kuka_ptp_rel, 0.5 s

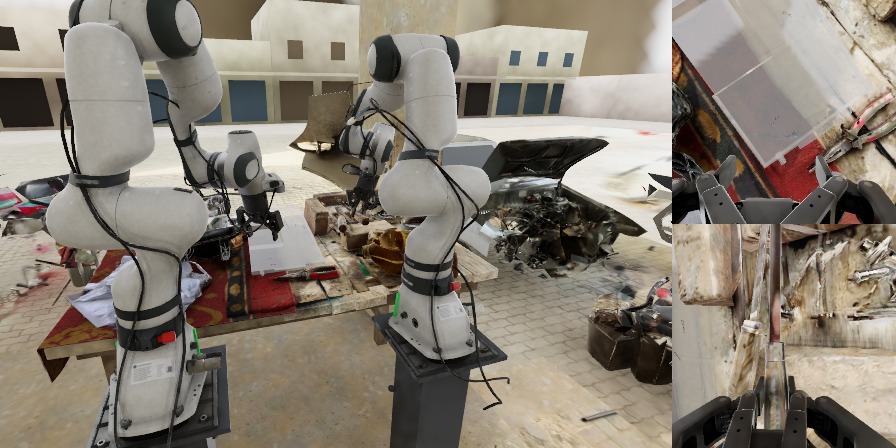R joints -4 16 -4 -126 28 143 -25, 571 -340 116, 12 25 -96, -9 -96 -26, 28. L joints -12 3 -19 -149 -1 164 6, 423 40 121, 18 -13 -98, -61 -79 -1, 89. Camera -681 145 562, 90 -29 -34, -30 -95 0

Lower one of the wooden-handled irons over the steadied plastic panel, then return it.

R: PTP_REL {A1 0.09, A2 1.87, A3 0.19, A4 0.03, A5 1.42, A6 1.69, A7 -1.37}
R: GRIP(0.0)
L: PTP_REL {A1 -0.06, A2 0.00, A3 0.03, A4 -0.05, A5 -0.04, A6 0.05, A7 -0.01}
L: GRIP(88.8)
